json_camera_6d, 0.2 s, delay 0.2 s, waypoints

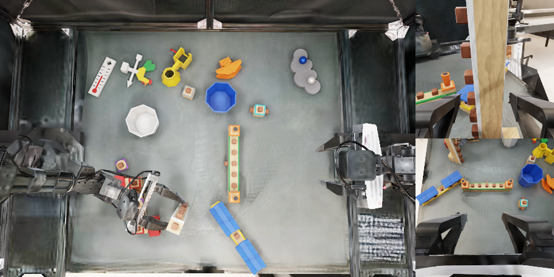R 240 57 590, -58 9 81, 0 -99 11, 55. L -79 196 732, 91 40 13, -39 92 -6, 60. Camera 864, 1 -10 -100
{"right": {"position": [0.240, 0.057, 0.590], "rotation": [-0.817, -0.069, -0.572, 0.005, -0.994, 0.112], "gripper": 0.055}, "left": {"position": [-0.079, 0.196, 0.732], "rotation": [0.146, -0.003, -0.989, -0.394, 0.917, -0.060], "gripper": 0.060}}

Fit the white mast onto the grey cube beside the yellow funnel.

{"right": {"position": [0.240, 0.057, 0.589], "rotation": [-0.819, -0.076, -0.569, 0.015, -0.994, 0.112], "gripper": 0.056}, "left": {"position": [-0.089, 0.190, 0.723], "rotation": [0.145, -0.008, -0.989, -0.389, 0.919, -0.065], "gripper": 0.061}}
